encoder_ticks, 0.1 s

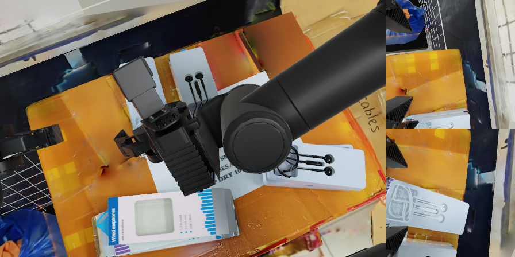R joints 77 -160 -63 -121 -139 -10 -65, 430 64 72, 56 18 -81, 30 -95 0, 88. L joints -126 78 -114 -132 159 35 73, 400 256 187, 44 0 -90, 0 -100 0, 96. Camera 164 54 698, 34 -10 -94, -28 -96 0
2919,230,1334,670,463,1934,1306,88,618,2931,756,551,3855,2444,2879,96

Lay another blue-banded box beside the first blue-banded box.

2885,265,1334,624,460,2018,1358,99,618,2931,756,551,3855,2444,2879,97
